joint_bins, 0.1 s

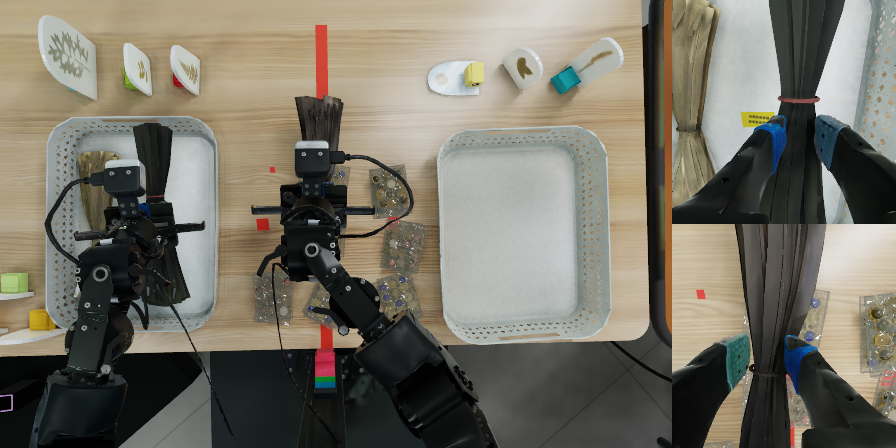R joints 29 -7 -41 60 17 -39 -58, 356 5 81, 43 -1 -90, -2 -100 0, 21. L joints -14 -34 19 85 -34 16 66, 329 241 98, 38 7 -92, 6 -100 -5, 18. Camera 302 -13 855, 0 -1 -100, -3 -100 1

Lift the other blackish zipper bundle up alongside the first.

127 126 130 121 130 131 137 0 129 128 127 118 126 121 119 0
